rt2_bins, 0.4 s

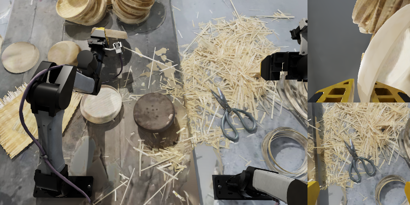R 279 -350 321, 49 1 -87, 1 -100 -1, 94. L 584 207 130, 98 -16 15, 15 -3 -99, 11. Camera -23 -14 801, 40 2 -92, 0 -100 -2

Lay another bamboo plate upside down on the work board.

0 128 128 128 128 128 128 0 104 132 104 133 153 128 191
